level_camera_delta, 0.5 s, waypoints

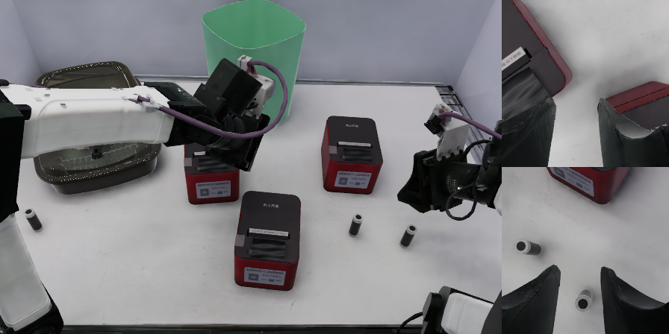R 306 573 500, -41 57 71, 89 8 45, 36. L -6 552 559, 32 70 64, 89 2 -46, 34. Camera 699, 2 72 69, 100 -2 0

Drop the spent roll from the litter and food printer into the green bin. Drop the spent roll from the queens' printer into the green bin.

R518533449486531487506 L385497480503478497501
